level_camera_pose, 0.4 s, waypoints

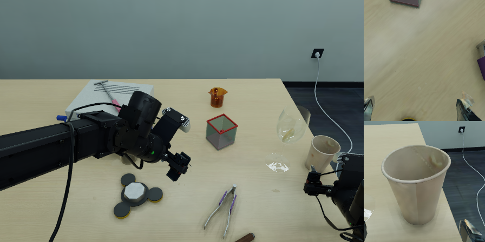R 393 541 424, 12 27 95, 99 1 -13, 87. L -21 476 418, 45 78 43, 70 -1 -71, 77. Camera 605, 0 65 76, 100 0 0
R598635356512527595599501487087 L495619354545578543570499429077

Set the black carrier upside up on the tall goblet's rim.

R598635356512527595599501487088 L465635346520596520570500429078
